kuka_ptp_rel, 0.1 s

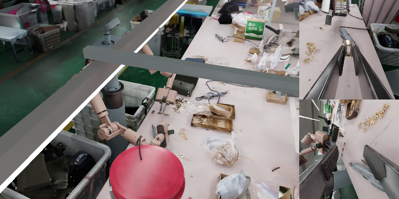R joints -52 70 90 -44 79 102 -29, 523 -213 112, -2 91 -42, 30 -40 -87, 50. L joints -119 -80 151 -95 -61 47 34, 421 -37 107, 3 -86 -50, -100 -5 2, 16. Camera 872 -1534 1286, -28 78 -56, 94 34 0

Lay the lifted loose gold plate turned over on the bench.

R: PTP_REL {A1 1.42, A2 -0.11, A3 -0.89, A4 1.15, A5 -1.35, A6 -0.24, A7 -1.46}
R: GRIP(49.2)
L: PTP_REL {A1 0.17, A2 -0.74, A3 -0.70, A4 -1.25, A5 2.84, A6 3.26, A7 -2.24}
L: GRIP(9.9)
